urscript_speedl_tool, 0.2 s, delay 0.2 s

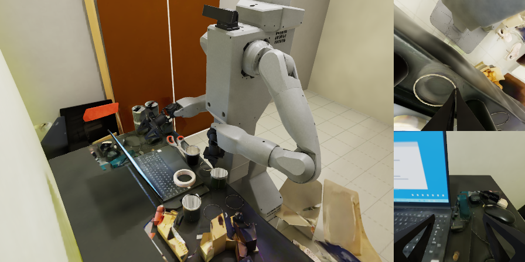R -293 825 1182, -76 36 -55, -58 1 81, 89. L 89 925 1034, 2 100 0, 96 -2 -28, 2. Camera 970, 0 56 83, 100 0 0

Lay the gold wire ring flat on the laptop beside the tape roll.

speedl(in_tool([0.000, 0.000, 0.000, 0.00, 0.00, 0.00]), a=5) # right
rq_move(2) # right
speedl(in_tool([-0.014, -0.011, -0.057, 0.01, 0.00, 0.02]), a=5) # left
rq_move(255) # left
